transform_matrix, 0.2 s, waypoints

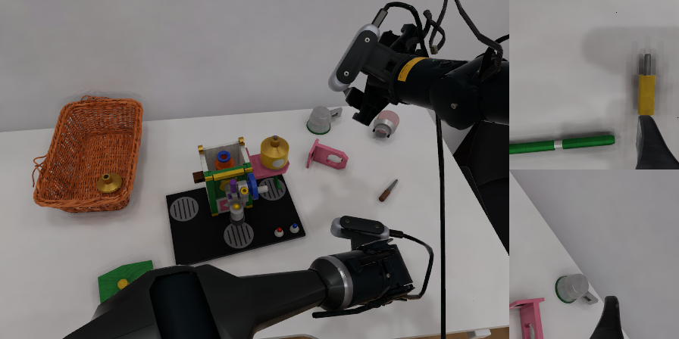R 456 -220 331, 83 18 -52, 53 -51 67, 59. L 209 -198 54, 24 -9 -97, -33 -95 0, 26. Camera 8 -5 695, 60 -7 -80, -11 -99 0
right matrix: 0.145 0.533 0.833 0.456 0.840 -0.512 0.181 -0.220 0.523 0.674 -0.522 0.331; gripper: 0.059
left matrix: 0.914 -0.325 0.241 0.209 -0.314 -0.946 -0.086 -0.198 0.256 0.004 -0.967 0.054; gripper: 0.026

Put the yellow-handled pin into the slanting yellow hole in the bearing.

right gripper: 0.058
left matrix: 0.915 -0.325 0.241 0.215 -0.314 -0.946 -0.084 -0.197 0.255 0.001 -0.967 0.035; gripper: 0.029
